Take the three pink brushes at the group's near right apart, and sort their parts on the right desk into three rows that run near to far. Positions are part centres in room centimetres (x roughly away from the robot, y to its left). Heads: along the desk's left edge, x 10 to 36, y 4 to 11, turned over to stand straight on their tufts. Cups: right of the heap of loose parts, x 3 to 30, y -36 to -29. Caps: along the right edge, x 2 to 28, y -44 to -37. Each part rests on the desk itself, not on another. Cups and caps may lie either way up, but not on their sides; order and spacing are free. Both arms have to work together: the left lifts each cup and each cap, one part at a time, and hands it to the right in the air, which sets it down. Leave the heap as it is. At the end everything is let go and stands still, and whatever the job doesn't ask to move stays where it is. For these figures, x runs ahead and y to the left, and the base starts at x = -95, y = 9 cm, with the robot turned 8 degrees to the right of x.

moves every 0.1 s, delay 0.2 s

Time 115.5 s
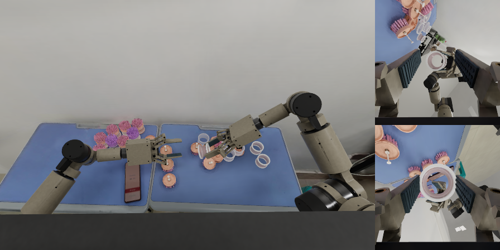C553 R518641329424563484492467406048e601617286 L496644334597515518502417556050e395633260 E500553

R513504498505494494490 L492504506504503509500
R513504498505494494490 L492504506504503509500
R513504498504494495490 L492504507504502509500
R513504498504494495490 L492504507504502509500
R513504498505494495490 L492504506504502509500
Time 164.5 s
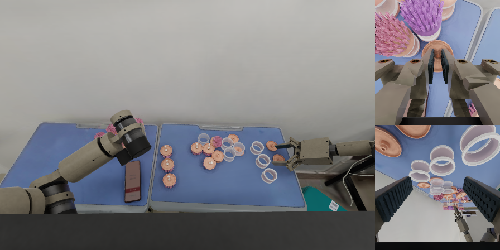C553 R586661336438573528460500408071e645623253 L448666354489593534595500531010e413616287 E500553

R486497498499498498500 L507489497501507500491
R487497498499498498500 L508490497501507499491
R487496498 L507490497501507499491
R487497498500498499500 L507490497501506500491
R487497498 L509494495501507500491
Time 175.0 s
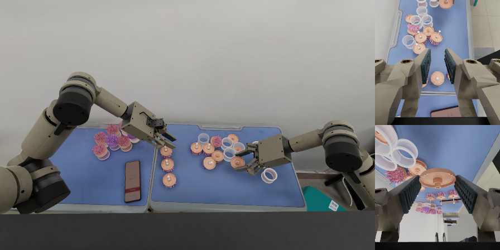C553 R547654324443581512482501402050e626624271 L489631331560580501500501400021e402606298 E500553

R513504499 L491495504
R513503499500502501490 L490496504
R514503499 L490496503
R514504499500502501490 L491495503
R513503500501502501490 L492495504
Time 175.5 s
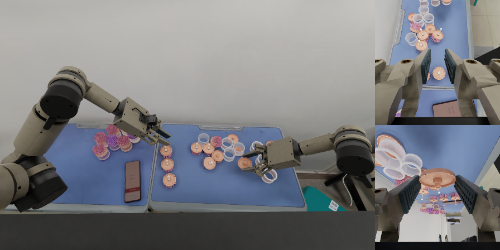C553 R555655324442580514478501403050e631624265 L484628332560580501500501400021e399605299 E500553

R513503499501502501490 L491495504
R513503499500502501490 L490495503
R514503499500502501490 L491496503
R514503499500502501490 L491496504
R513504499500502501490 L491495504
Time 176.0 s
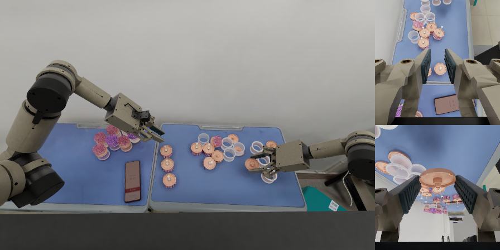C553 R562657323441579517474501403050e636625259 L479626334560580501500501400021e396603300 E500553

R514504500500502501490 L491495503
R514503499500502501490 L490495503
R513503499500502501490 L491495504
R513503499500502501490 L491495504
R513503499500502501490e502502488 L491496503
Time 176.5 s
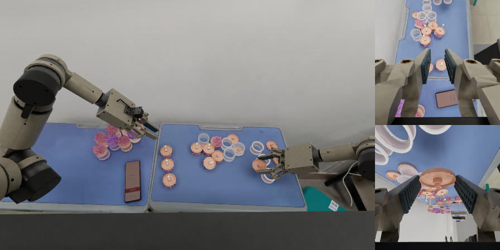C553 R569659323440577520470501405050e640625254 L475623336560580501500501400021e393602301 E500553

R514503499501502501490e502502488 L491496503
R513503500501503501490 L491495504
R514504499 L491495504
R514504499500502501490 L490495503
R514503499 L490495503
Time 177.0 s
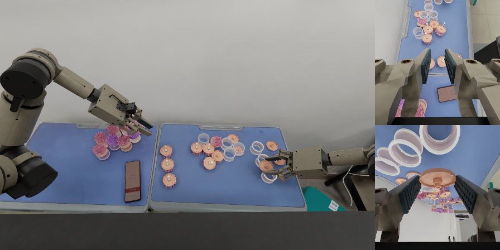C553 R576660323439576523466501406050e643625248 L470620337560580501500501400021e391600302 E500553

R513503499500502501490 L491495504
R513503500500502501490 L495497502
R513503499500502501490 L499500501
R513503499500502501490
R514504499500502501490
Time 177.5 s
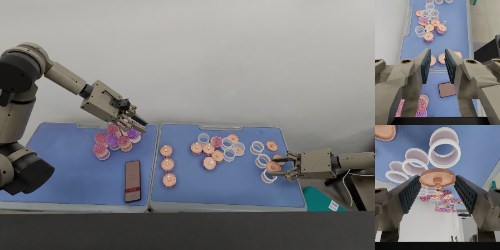C553 R583662323439575525463501407050e646624243 L466618338560580501500501400021e388598303 E500553

R514504499500503501490
R514503499500502501490
R514503499501502501490
R513503499501502501490
R512505499500502501490
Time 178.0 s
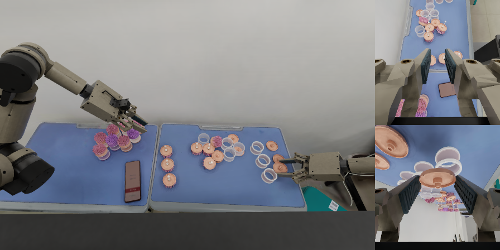C553 R591663323438573528459500409050e648623239 L466618338560580501500501400021e388598303 E500553

R512507500500502501490
R512508499500502501490
R511507499500502501490
R510506499500502501490
R509506499500502501490
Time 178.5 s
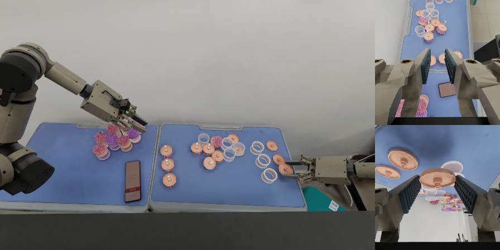C553 R598667322438572531455500411050e649622234 L466618338560580501500501400021e388598303 E500553

R507505499
R505505500500501501490
R503507500
R502507499500501501490
R502506500
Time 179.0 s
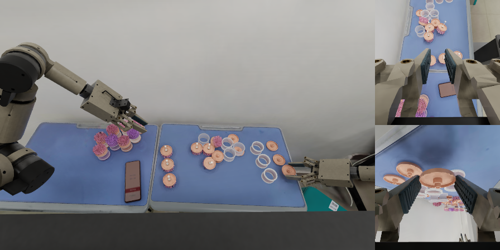C553 R601669322438571533453499412050e649622232 L466618338560580501500501400021e388598303 E500553

R502506500
R501505500500501500490
R501503499
R501503499
R500504500
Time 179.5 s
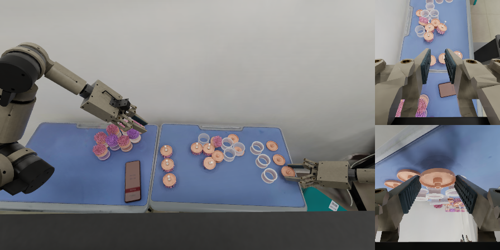C553 R602672322438570534452499413050e649623231 L466618338560580501500501400021e388598303 E500553

R500504500
R500503500500501500490
R500503500
R500503499
R500503499
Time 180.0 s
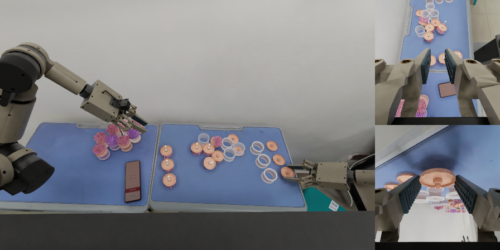C553 R602674322438570534451499413050e648623230 L466618338560580501500501400021e388598303 E500553

R500503500
R500502500
R500502500
R500503500
R500503500501500501490
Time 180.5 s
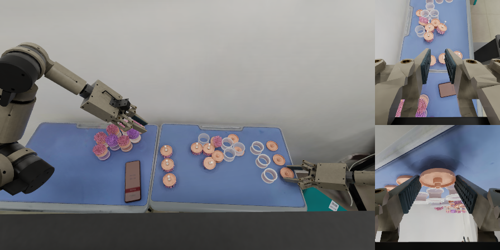C553 R602675322438570535450499413050e647623230 L466618338560580501500501400021e388598303 E500553

R500502500
R500502499
R500502500 Le496498501
R500502500 Le496497501
hold
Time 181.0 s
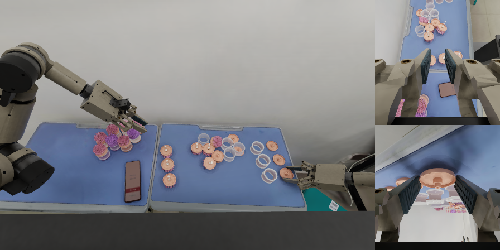C553 R602677322437570535450499413050e647623230 L466618338560580501500501400021e388598303 E500553

hold
hold
hold
R500500500500501500517
R500500500500501500517
R500500499500500500514
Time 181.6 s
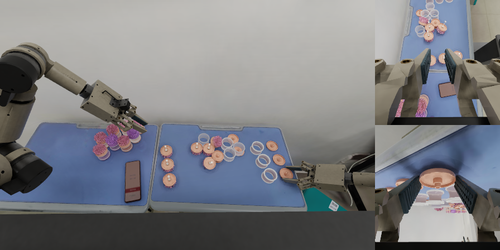C553 R602677322437570535450499413051e647623230 L466618338560580501500501400021e387598303 E500553

hold
hold
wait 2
R502494500
R503489499
R503487499
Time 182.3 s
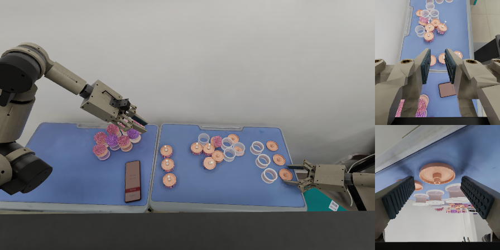C553 R602676322437570535450499413066e647623229 L466618338560580501500501400021e387598303 E500553

R503487498
R503487498
R503487499
R503486499
R502489499
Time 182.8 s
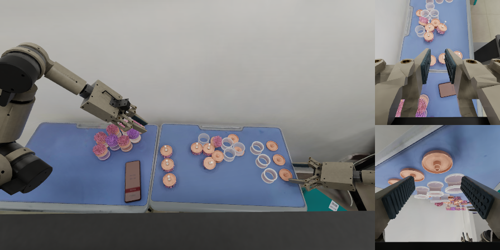C553 R604670321437570535450499413066e650622229 L466618338560580501500501400021e387598303 E500553

R503489499
R503487498
R503487498
R503487499
R503486499
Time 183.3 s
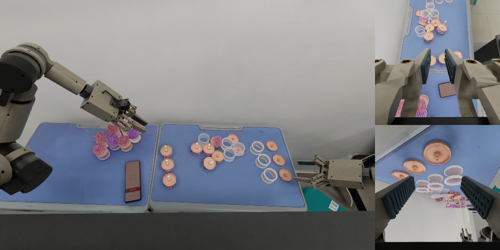C553 R605663321437570535450499413066e652620229 L466618338560580501500501400021e387598303 E500553

R503488499
R502495500
hold
hold
hold
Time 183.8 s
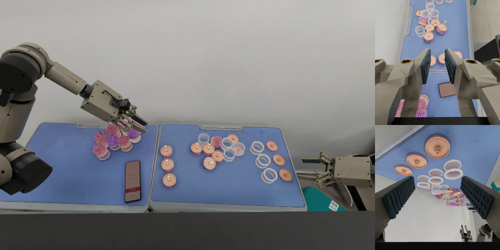C553 R606658320438570536450499413066e654618229 L466618338560580501500501400021e387598303 E500553

hold
hold
hold
hold
hold
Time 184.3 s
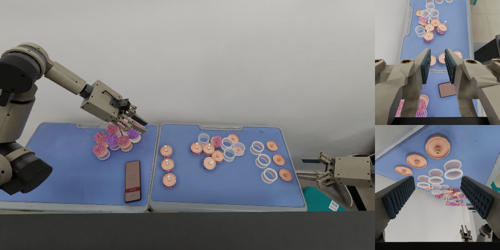C553 R606658320438570536450499413066e654618229 L466618338560580501500501400021e387598303 E500553

hold
hold
hold
hold
hold
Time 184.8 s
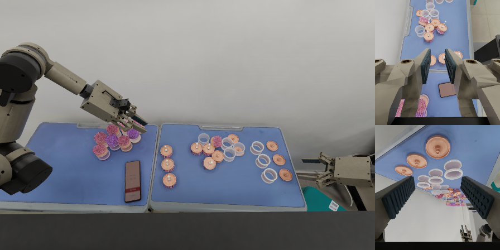C553 R606658320438570536450499413066e654618229 L466618338560580501500501400021e387598303 E500553

done
